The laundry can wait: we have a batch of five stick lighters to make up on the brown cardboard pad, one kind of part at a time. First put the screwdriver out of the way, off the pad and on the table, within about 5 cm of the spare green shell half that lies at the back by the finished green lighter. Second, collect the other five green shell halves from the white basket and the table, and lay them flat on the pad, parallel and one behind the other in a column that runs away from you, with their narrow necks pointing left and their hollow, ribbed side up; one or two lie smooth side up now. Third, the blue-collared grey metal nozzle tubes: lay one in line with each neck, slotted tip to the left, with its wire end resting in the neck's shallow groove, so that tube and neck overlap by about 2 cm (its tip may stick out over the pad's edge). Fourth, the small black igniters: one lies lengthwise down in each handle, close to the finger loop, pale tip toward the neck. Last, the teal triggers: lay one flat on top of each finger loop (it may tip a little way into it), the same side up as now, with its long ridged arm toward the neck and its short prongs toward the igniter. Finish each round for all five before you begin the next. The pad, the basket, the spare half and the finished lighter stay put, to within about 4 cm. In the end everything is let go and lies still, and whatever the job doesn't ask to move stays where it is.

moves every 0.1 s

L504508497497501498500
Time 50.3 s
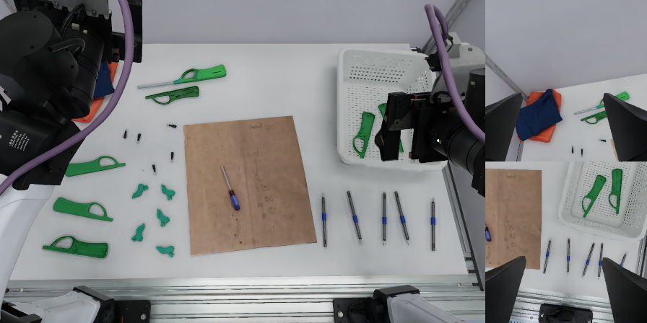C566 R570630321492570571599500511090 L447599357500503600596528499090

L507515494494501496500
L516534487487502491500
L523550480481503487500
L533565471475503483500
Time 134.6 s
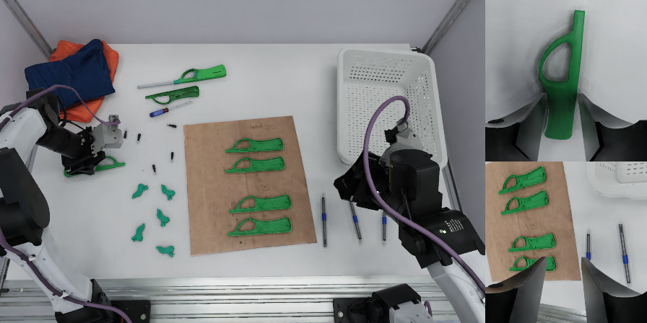C566 R555673316477567570591541490041 L403715340534594506528495404033

R448483527518514547504 L536436505498479488490
R451481526517511546500 L552430506497472482490
R455478523515508544506 L566429506494466477490
R458477520514506542500 L571431506492463473490
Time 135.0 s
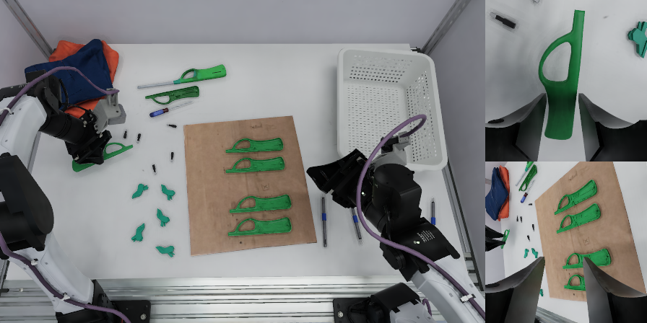C566 R542672320462548580565575486047 L414702343543590510549486414033

R461477518512503540506 L572435505488462471490
R464477516511502538500 L572437504485463469490
R467478513510500535506 L572435505482465468490
R469478510510499534500 L572432506481467467490
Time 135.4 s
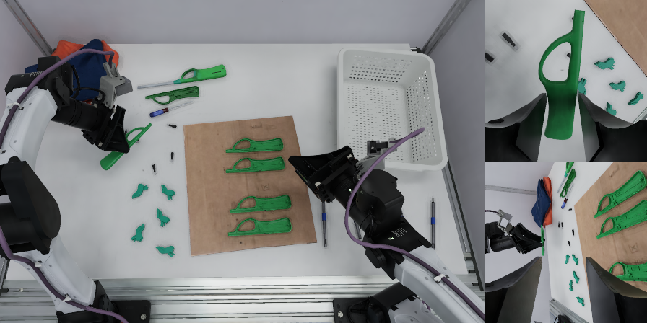C566 R531672325452531582538592487053 L433692345559579514569460439033

R471477508510498532500 L573431506478470467490
R472475506510497532500 L573431506476472466490
R473474505509496531500 L573431508474476466490
R474474504509495530500 L572433508472479466490
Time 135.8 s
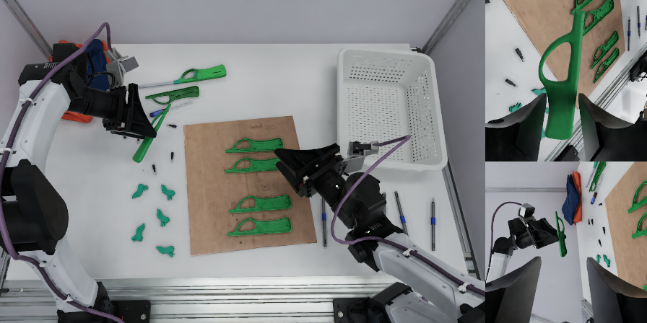C566 R522671329445517582513598488054 L452679346574565515566431472033

R474473503508493530500 L572434509469483468490
R472472502508492530500 L572439508467487468490
R469470502507491530500 L571447505466493472490
R465465504508490531500 L569453500468498475490
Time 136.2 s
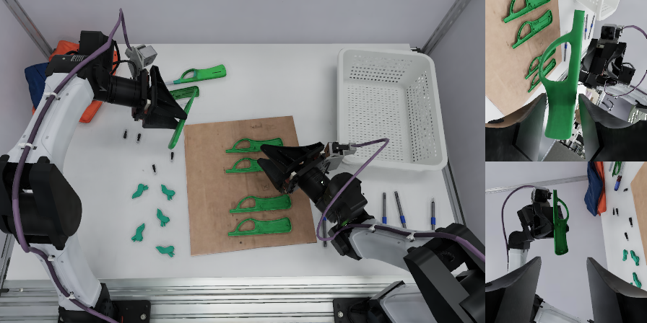C566 R513672331438506578491598485054 L472668348587549508549413506033

R463457508509490528500 L562461496476502480490
R463455509509490524500 L554468491484505484490
R471460505509492517500 L540474490492506489490
R478467502507494511500 L529480492498506491490
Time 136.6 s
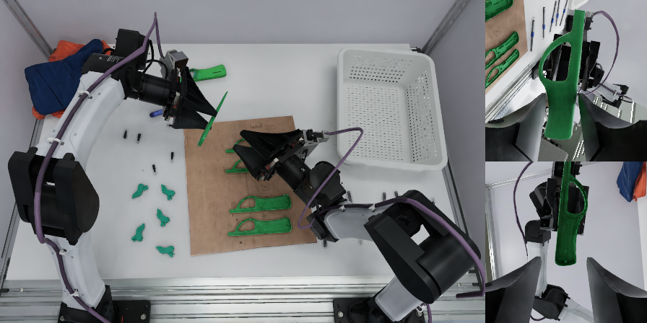C566 R502665336432490573473595487054 L487664346592540497540411522033

R488480498505496506500 L518483496501505493490
R495488497504498503500 L510483500503503493490
R498493496503499502500 L506482501503503494490
R498495496502499501500 L506482501504502494490
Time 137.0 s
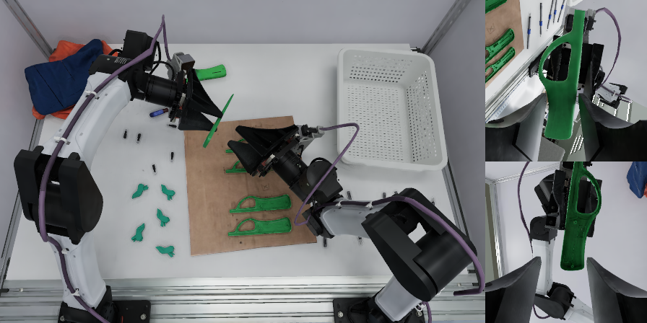C566 R500662336431487571470595488054 L489664345592539495539411523033

R498494495503499502500 L505482501504502494490
R498494495503499502500 L505482500504502494490
R499494496503499502500 L505484499504502495490
R500495497 L504486499504502496490
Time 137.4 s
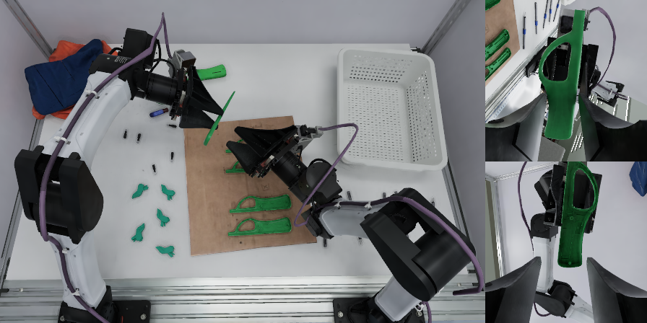C566 R499661336431486571469595489054 L490663346593537495537410522033

R501497499 L503489499503502497490
L501492499
L499496500
R500502500 L499500499
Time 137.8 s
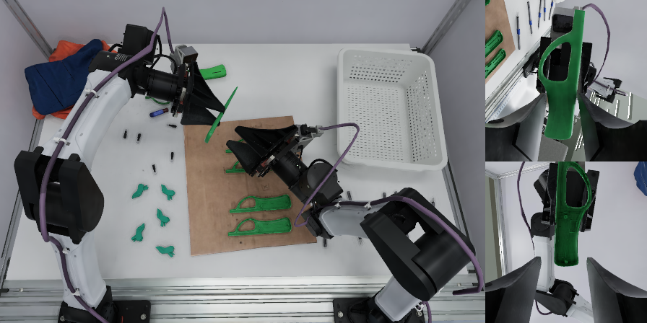C566 R499660335431484570468594490054 L491659346594534494534408519033

R500503500 L499502499
R500502500 L499502499
L499502499
L499502499
L499502499
R495500505498501500500 L499502499
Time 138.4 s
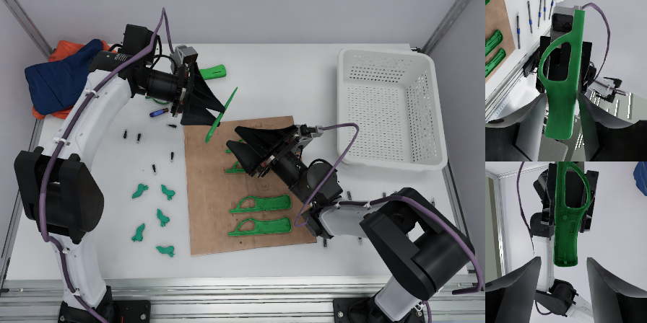C566 R499660335431484570468594490054 L491659346594534494534408519033

R489498511 L499502500
R481496515497501501500
R475494518
R479497516497501500500
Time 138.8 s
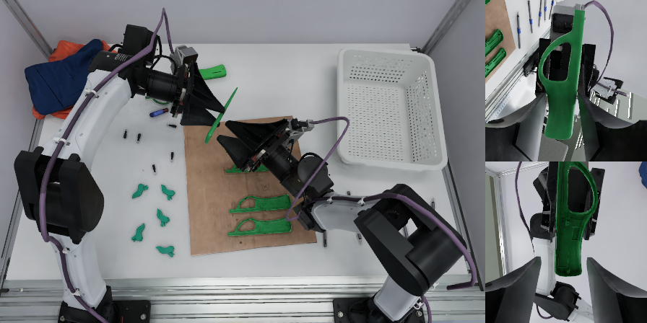C566 R495658337430483569467594490054 L491659345594534494534408519033

R485500514497501499500
R492503512497501499500
R495504510497502499500
R496503507497502499500
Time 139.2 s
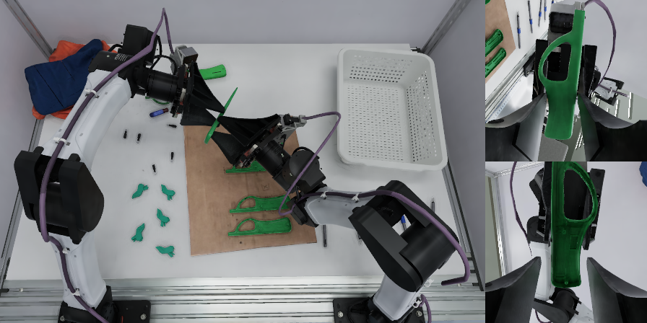C566 R490658340429483568467594489054 L491659345594534494534408519033

R496501506
R497500506
R498499506
R499499506
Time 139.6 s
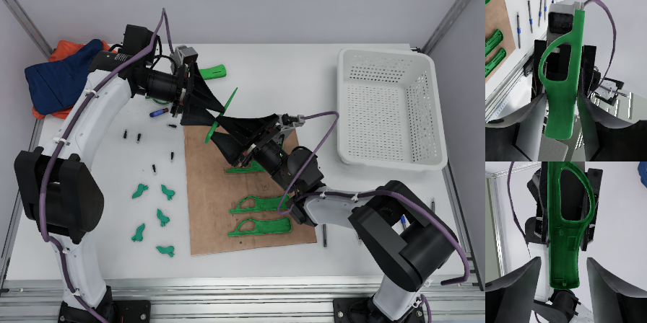C566 R490658340429484568468594488054 L491659345594534494534408519033

R499500505
R500500505
R500500504
R500500503499501500469
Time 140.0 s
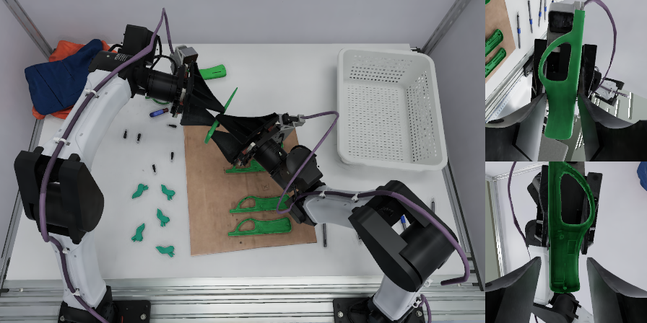C566 R490658341430485569468594488054 L491659345594534494534408519033

R500500502500500500469
R500500500500500500478
R500499500500500500492
R500499500500500500492
R500499500500500500492
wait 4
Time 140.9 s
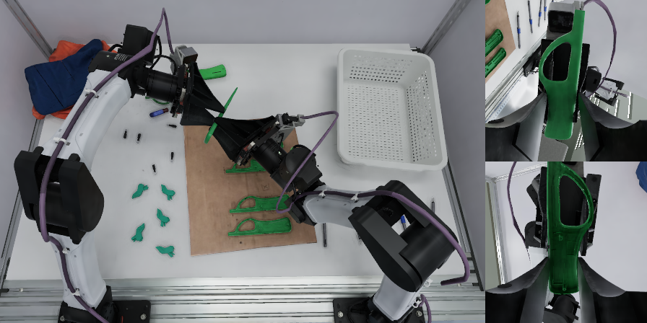C566 R490658341430486570468594487032 L491659345594534494534408519033

L500501500500499501522
L500501500500499501522
L500501500500500500518
hold
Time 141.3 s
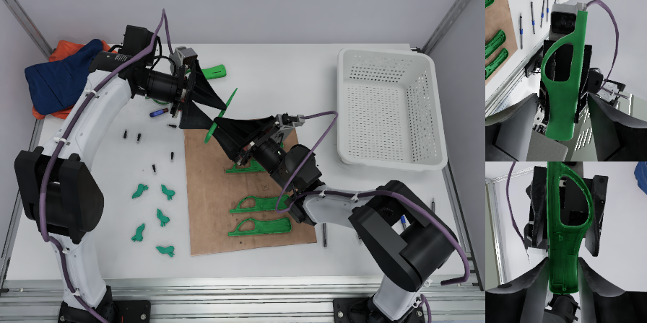C566 R489658341430486570468594487032 L491660346593535494536409520053

R500498499 L500497499
R500498499 L500497499
R500498499 L500497499
R507500496501501500490 L493495503500498499500
R514503493502502499490 L485493507500496499500
R522510489504503488490 L465492511503490502500
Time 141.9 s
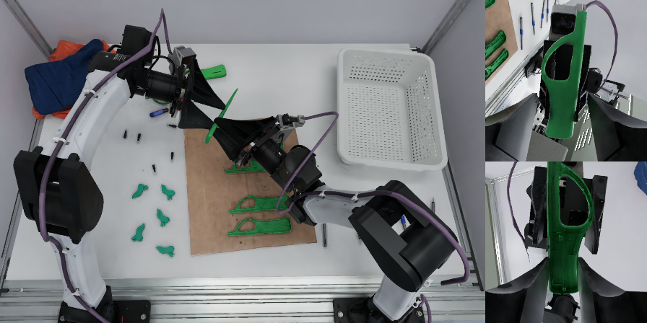C566 R490660341430487570469594486032 L489660347593535496535409520053

R529517486507505477490 L446490514506485505500
R528517486510504466490 L430497503513481515500
R526520489512503459490 L423500492520480524500
R521531491511500455490 L426510476523483534500
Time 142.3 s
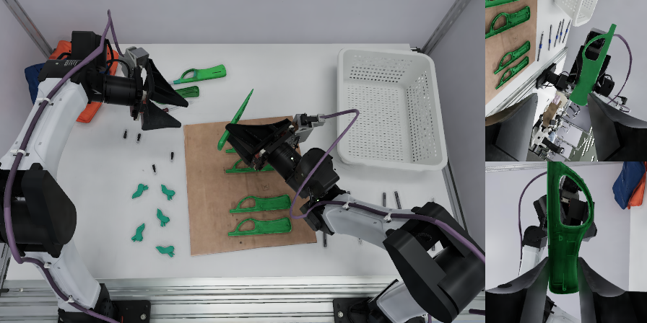C566 R497658338432493573487599497032 L470662348589544514540411523053

R518546491508498451490 L429517471525486540500
R517555492506495449490 L430528470522490545500
R517554492505492448490 L427537470519491548500
R517547491507488448490 L423540472516493550500
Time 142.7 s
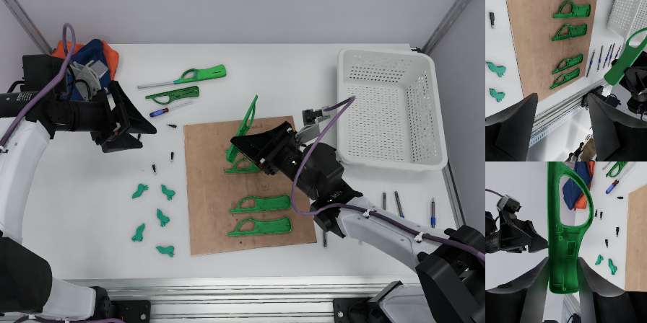C566 R501667336433516572529596506032 L452665336565568535568428513053

R518538491509484449490 L420541471513493551500
R519537489510479449490 L422535474512495550500
R522540488509476448490 L424531476510496549500
R524543487508470447490 L432524482508497543500
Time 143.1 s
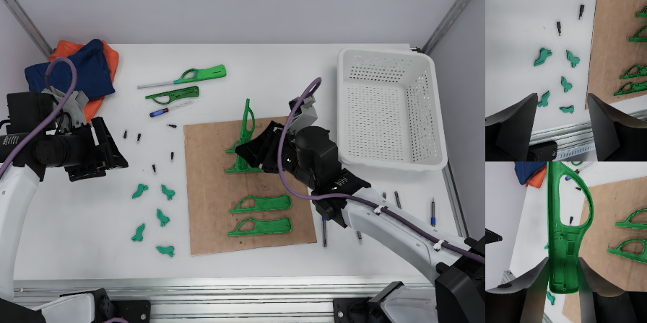C566 R503673335435538566565572523032 L433677324529585544592463512053

R526544485508465447490 L439519487506498538500
R527547484507459447490 L451512494504498529500
R528553481505455447490 L461508497503498523500
R529556479503450450490 L473502502503498516500
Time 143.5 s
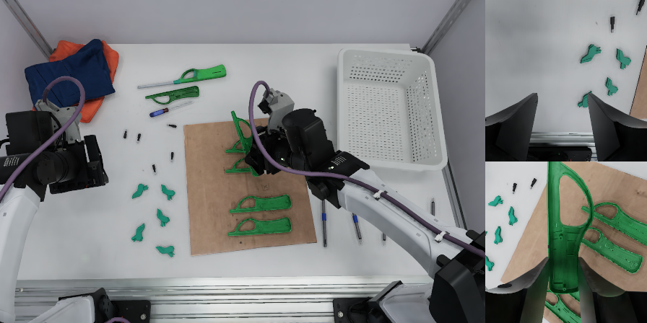C566 R508682333441564549577527557032 L419683317502589545599492512053

R531553477502446453490 L482499504503499511500
R530549477501442459490 L488497505503499507500
R530546476499440463490 L491497505503499505500
R527545478497441469490 L492497504503499504500
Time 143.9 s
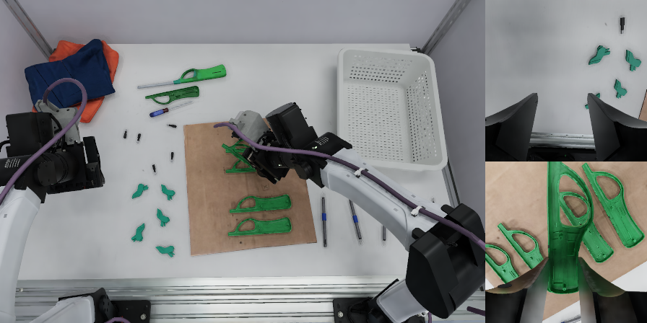C566 R514694331452584526544498590032 L417683318499589545599496511053

R526544479495443474490 L493497504503498504500
R521543482493452481490 L494497503502498503500
R517542484492460487490 L496498502
R511535489493473493490 L498500501
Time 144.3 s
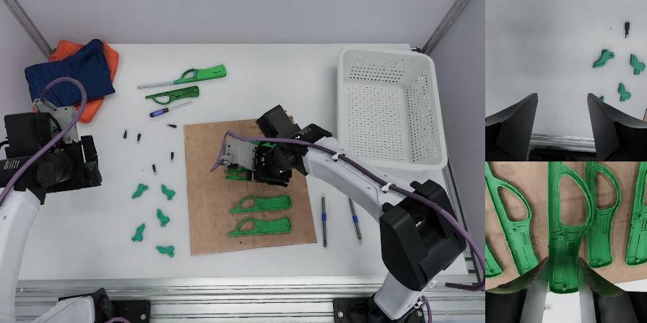C566 R519705329464593506502494600032 L416683318496588547599499512053

R506529492493483497490
R504518494494491500490
R503511493495495501490
R503506494495497502490
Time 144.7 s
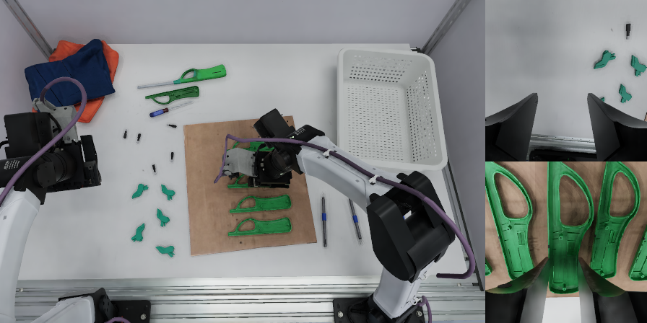C566 R519710329466594502492495600032 L416683318495588547599499512053

R503505494495498502490
R503505493495498502490
R503505493495499501490
R503505493495499501490
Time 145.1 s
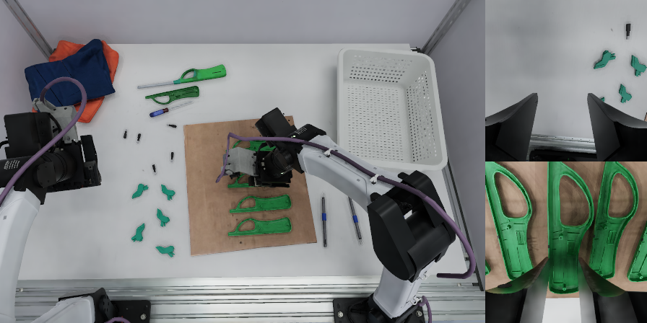C566 R519710329465594501491495600032 L416683318495588547599499512053

R502505492495499500490
R502505493496499499490
R503504494497500499490
R502502496
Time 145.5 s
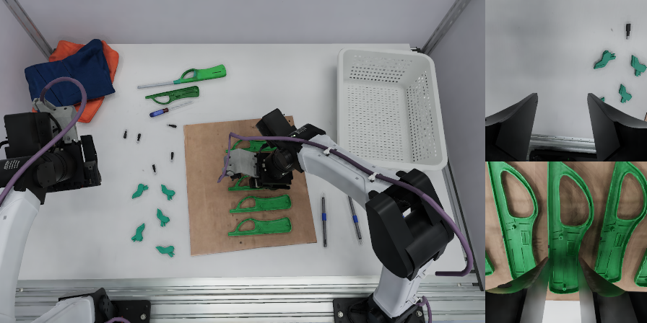C566 R520711327465593498490499600032 L416683318495588547599499512053

R501500498
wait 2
R499504501500500499490
R497509503500500497490
R497510503
R497510503
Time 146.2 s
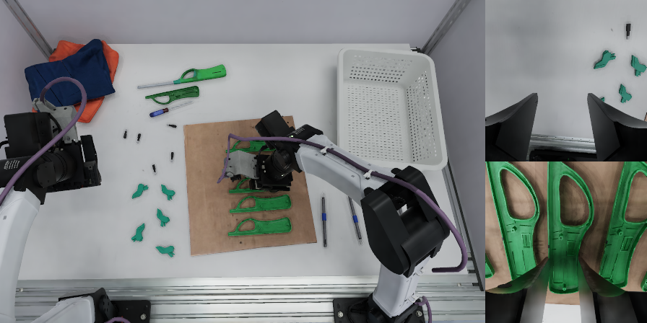C566 R520714327466594495490502600032 L416683318495588547599499512053

R497505506
R496502507503501500490
R496501507503501500490
R496501507503501500490
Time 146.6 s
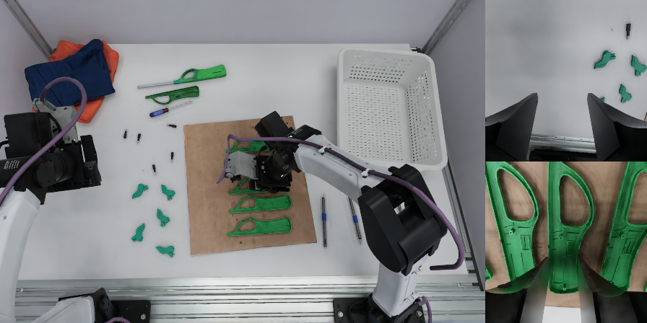C566 R520715327466594495490502599032 L416683318495588547599499512053

R497501506
R497500506
R497501505503501499514
R497501505502501499512
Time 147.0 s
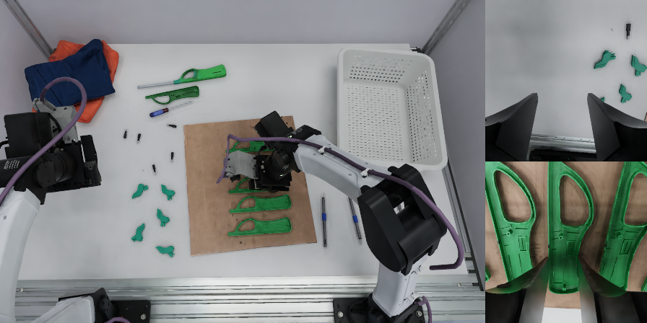C566 R520715327466594496490501600038 L416683318495588547599499512053

R498500504502501499510
R498500502
R498498502
R498498502
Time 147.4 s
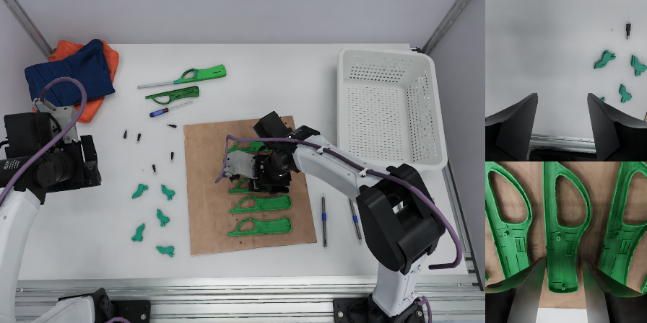C566 R520715328467594496491501600043 L416683318495588547599499512053

R498496502
R499494501
R499489500
R500486499
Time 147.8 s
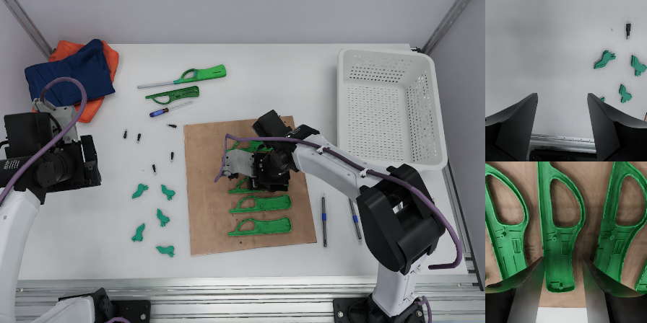C566 R519714329467594498491499600043 L416683318495588547599499513053

R501481497
R502477496
R503474494
R503470494
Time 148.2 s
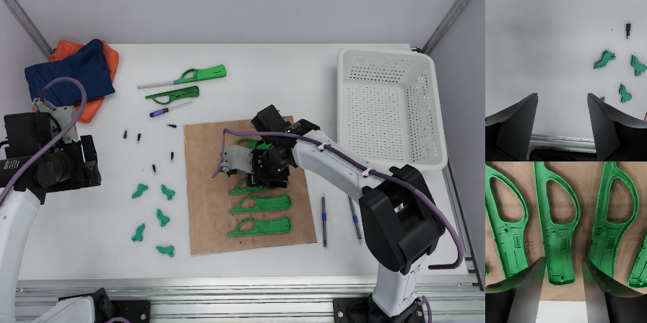C566 R518710330467594498491499600043 L416683318495588547599499513053

R511470491499502500500
R519471489500505501500
R539470484500512502500
R556471479500519502500
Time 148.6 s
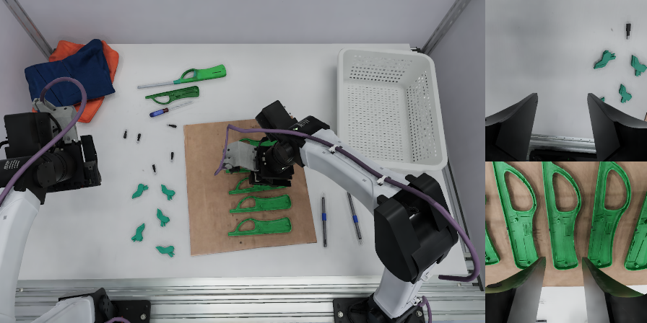C566 R520704329466594500493498600043 L416683318495588547599499513053

R577473475499528502500
R584473475499533502500
R584476473500537503500
R583480471499539503500
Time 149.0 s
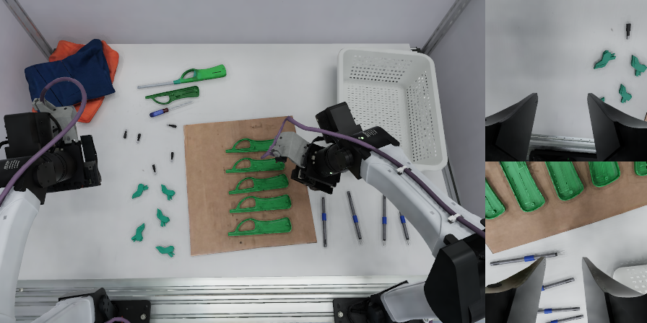C566 R544695325465593513524496597043 L416683318495588547599499513053

R582489468498541503494
R580495468498543503494
R578503467497545503493
R576508467498546504500
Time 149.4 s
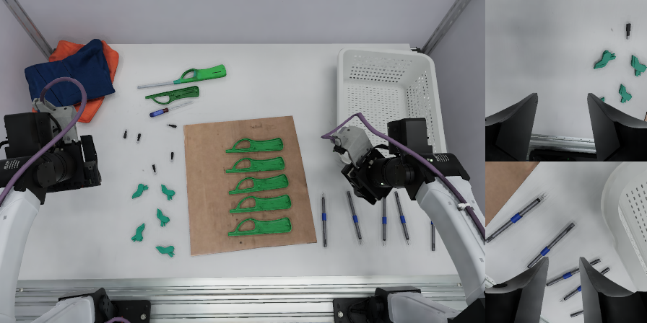C566 R570691319471591530564495577037 L416683318495588547599499513053

R573513468498547504500
R571517470500547504500
R570521474502546503500
R570523477503546503500
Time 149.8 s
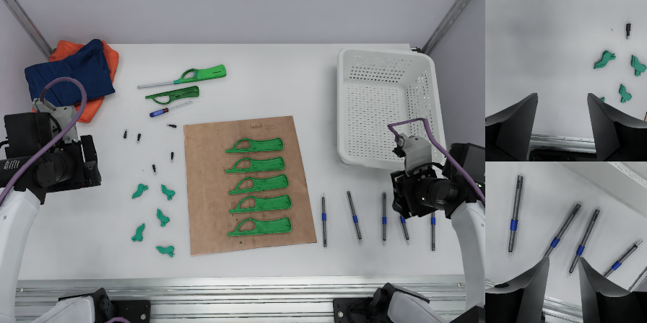C566 R594694311486591540593498536035 L416683318495588547599499513053

R567524481504543502500
R564525484505540501500
R554527489505531501500
R546527492504525500500
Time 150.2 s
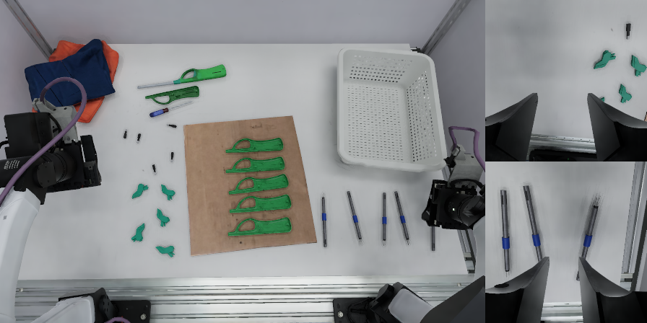C566 R615701305503589544600500493035 L416683318495588547599499513053

R531523498504516499500
R519519502503509499500
R509513502503504499500
R505508499502502499500
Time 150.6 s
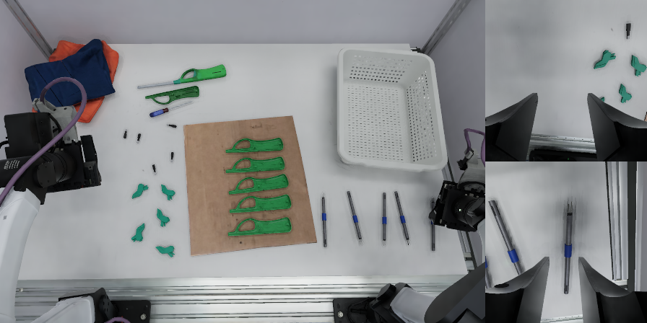C566 R623707306509589546598500481035 L416683318495588547599499513053

R502506496
R500505495
R499506494
R499506493
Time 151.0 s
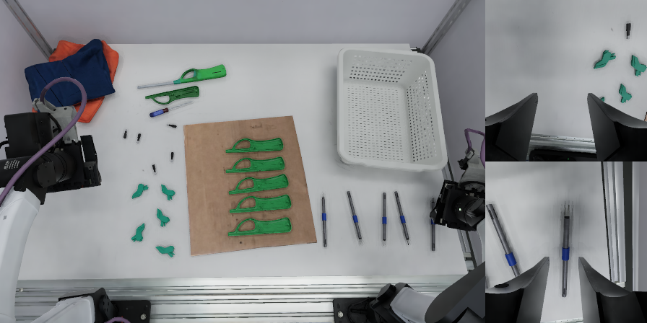C566 R623707307510588547598499480035 L416683318495588547599499513053

R498505494
R499502497
hold
R500498501
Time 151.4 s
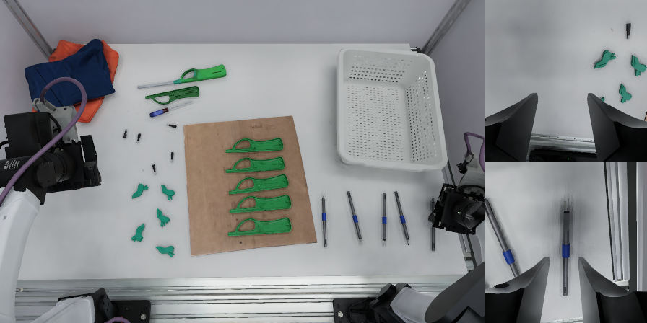C566 R623709305510588546598500479035 L416683318495588547599499513053

hold
hold
hold
hold
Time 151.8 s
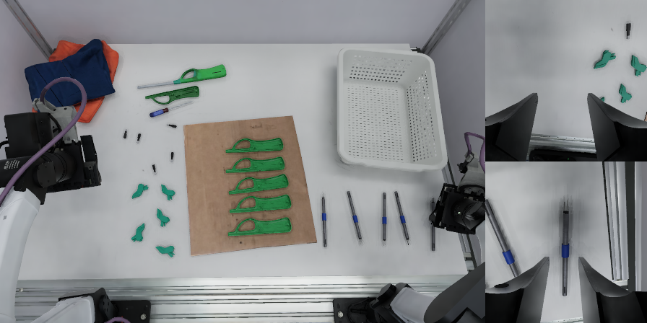C566 R623708305510588546598499479035 L416683318495588547599499513053

hold
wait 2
R501509501
R503518502
R503521501
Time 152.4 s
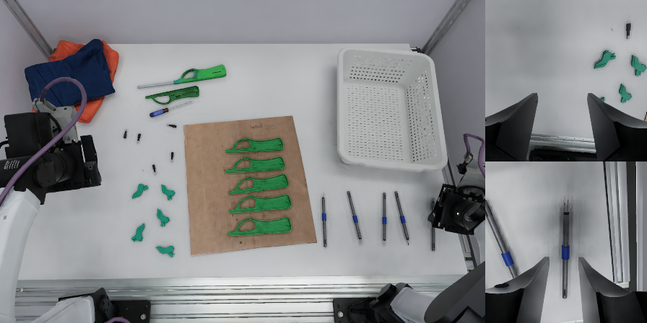C566 R623710305510588547598500479035 L416683318495588547599499513053

R503522502
R503515503
R504509504
R503507503
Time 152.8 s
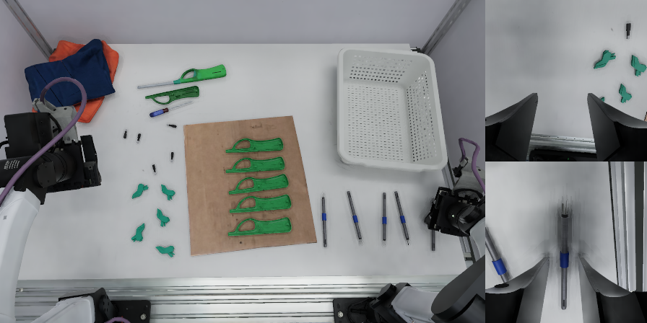C566 R624714305510588546598500479035 L416683318495588547599499513053

R502506502
R501506501
R500506501
R500505500
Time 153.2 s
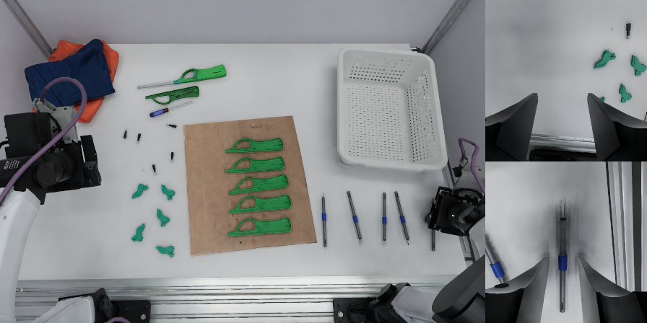C566 R624715306511587547598499479035 L416683318495588547599499513053

R500505500
R499505500
R499504500
R500503500
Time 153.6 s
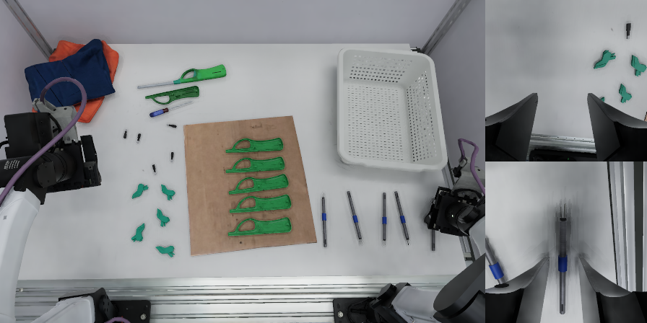C566 R624716306510588547598500479035 L416683318495588547599499513053

R500502500
R500500500499501501494
R500498500499501501494
R500498500499501500467
R501498499499500500471
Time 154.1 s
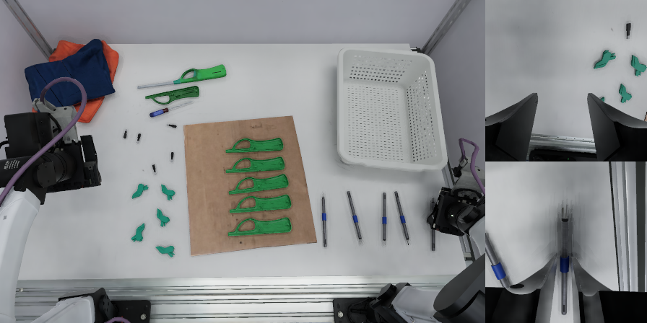C566 R624716306509587548598501479013 L416683318495588547599499513053

R501498499499500499483
R501498499499500499493
R501498499499500499493
R501499499499500499493
R501490499
R501481499501500497493
R489464500502499496493
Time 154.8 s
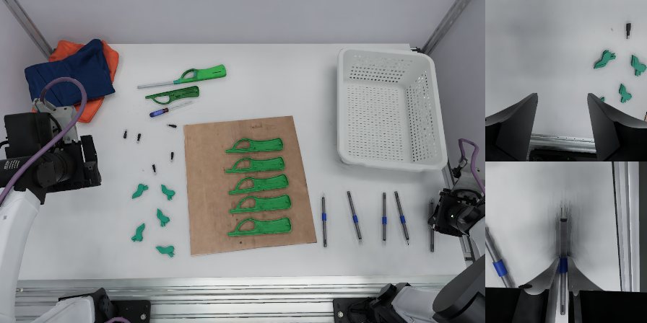C566 R623714305509588547598501479009 L416683318495588547599499513053

R480449503504499495493
R456450507504496496493
R435461508502494500493
R422481504497492504493
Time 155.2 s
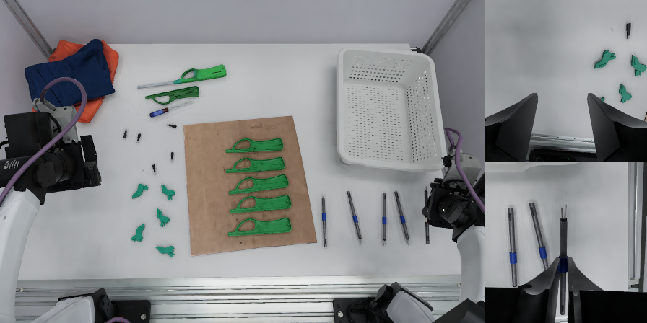C566 R609699309510583554599496488009 L416683318495588547599499513053

R420496498494492506493
R425506493492493506493
R429509492492493505493
R434507494494493504493
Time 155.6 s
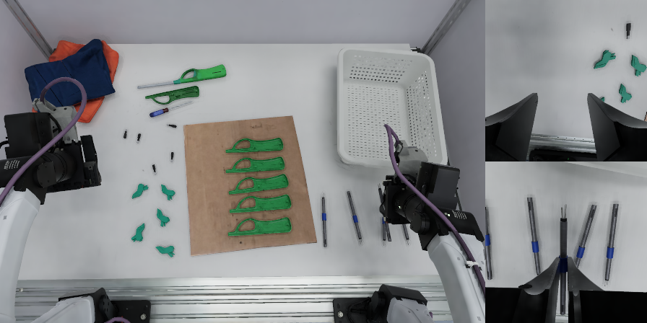C566 R583699309495586551600502506009 L416683318495588547599499513053

R436505498496493502493
R434504502496494502493
R432504506497495501493
R429501517498499501493
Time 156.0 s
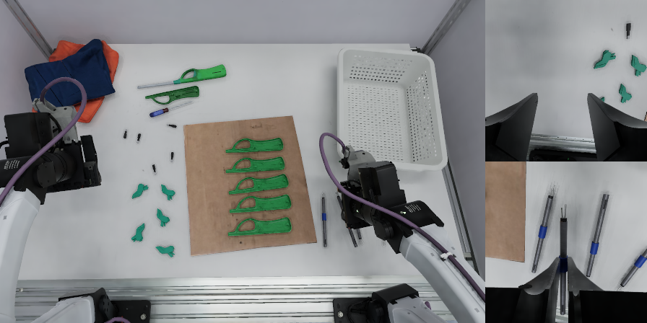C566 R561703306487591540597505522009 L416683318495588547599499513053

R425493530503503501493
R422488542506509502493
R421488547507513502493
R424490550506518501493
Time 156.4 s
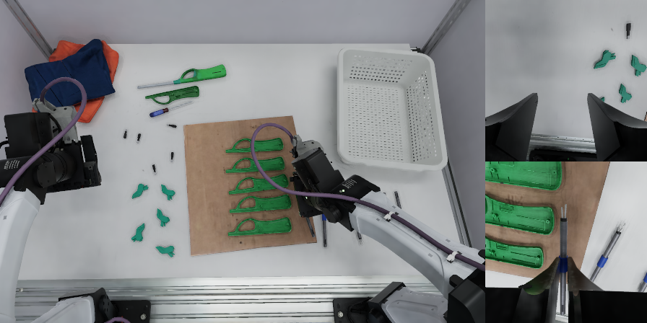C566 R539704311487592537597504524009 L416683318495588547599499513053

R428491551506521501493
R434492548506523500493
R442493542505523499493
R450494536505522498493
